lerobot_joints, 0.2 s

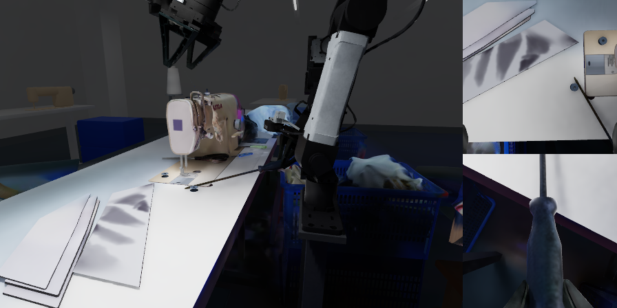R joints 88 53 26 -50 29 56, 88 -6 57, 50 18 -85, 46 -88 8, 23. L joints 13 78 99 -84 6 12, 276 204 306, 46 0 -89, -1 -100 -1, 98. Camera 45 723 265, 24 -94 -25, -97 -25 0
{"right_j1.pos": 88.2, "right_j2.pos": 53.1, "right_j3.pos": 25.9, "right_j4.pos": -49.5, "right_j5.pos": 29.3, "right_j6.pos": 55.6, "right_grip.pos": 23, "left_j1.pos": 12.6, "left_j2.pos": 77.7, "left_j3.pos": 98.9, "left_j4.pos": -84.4, "left_j5.pos": 5.8, "left_j6.pos": 11.9, "left_grip.pos": 100}

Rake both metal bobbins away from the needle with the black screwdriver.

{"right_j1.pos": 84.1, "right_j2.pos": 53.1, "right_j3.pos": 30.5, "right_j4.pos": -49.8, "right_j5.pos": 28.4, "right_j6.pos": 54.2, "right_grip.pos": 0, "left_j1.pos": 12.6, "left_j2.pos": 77.7, "left_j3.pos": 98.9, "left_j4.pos": -84.4, "left_j5.pos": 5.8, "left_j6.pos": 11.9, "left_grip.pos": 100}
